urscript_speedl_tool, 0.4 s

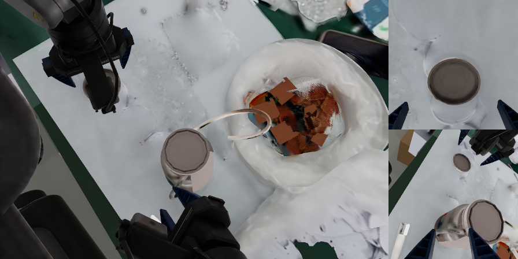R -29 742 130, -36 67 65, 47 -47 75, 34. L -170 879 387, 3 100 -4, -92 1 -39, 88. Camera 950, 0 95 30, 100 0 0

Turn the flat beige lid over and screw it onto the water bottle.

speedl(in_tool([0.000, 0.000, 0.000, 0.00, 0.00, 0.00]), a=5) # right
rq_move(168) # right
speedl(in_tool([-0.002, 0.002, 0.017, -0.01, -0.11, 0.05]), a=5) # left
rq_move(32) # left
